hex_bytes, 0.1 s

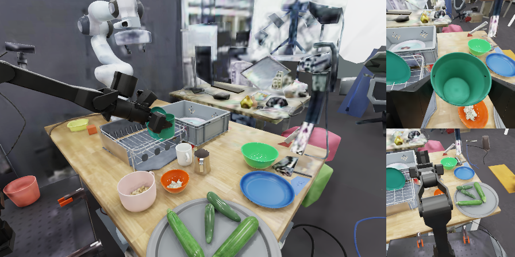R -118 272 633, 67 52 53, 62 0 -78, 66. Camera 529, -2 43 90, 100 4 0

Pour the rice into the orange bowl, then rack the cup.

8008008008008008004EA
